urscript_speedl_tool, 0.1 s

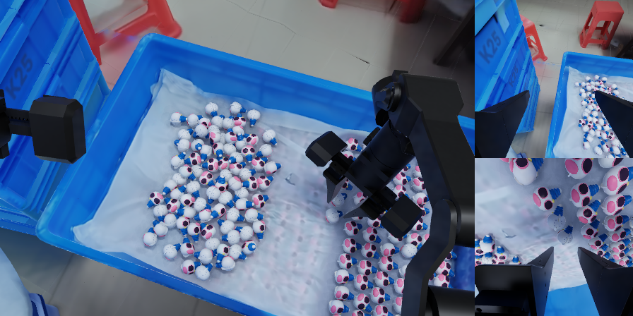R 170 621 184, -27 93 -25, 68 0 -74, 31. L -238 388 241, 12 66 74, 99 -1 -15, 86. Camera 670, 0 92 40, 100 0 0

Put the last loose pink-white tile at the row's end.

speedl(in_tool([-0.019, -0.002, -0.056, 0.00, 0.00, 0.00]), a=5) # right
rq_move(161) # right
speedl(in_tool([0.000, 0.000, 0.000, 0.00, 0.00, 0.00]), a=5) # left
rq_move(0) # left
